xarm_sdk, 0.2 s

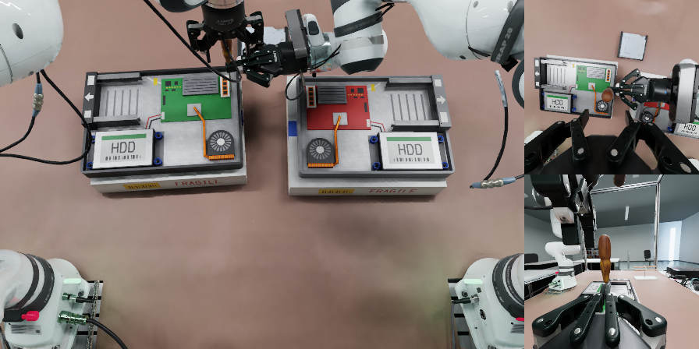R 475 93 237, -15 99 -3, 99 15 -1, 4. L 435 90 332, 0 1 -100, 17 -99 -1, 75. Camera -95 19 1042, 35 0 -94, 0 -100 0
right.set_servo_cartesian([475.0, 93.4, 237.3, -161.4, -88.3, 80.3])
right.set_gripper_position(36)
left.set_servo_cartesian([434.8, 90.4, 332.0, -179.4, 0.2, 9.9])
left.set_gripper_position(727)

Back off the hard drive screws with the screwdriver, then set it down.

right.set_servo_cartesian([436.3, 84.1, 262.7, -179.6, -87.3, 99.4])
right.set_gripper_position(0)
left.set_servo_cartesian([434.9, 90.4, 332.0, -179.4, 0.2, 9.9])
left.set_gripper_position(722)
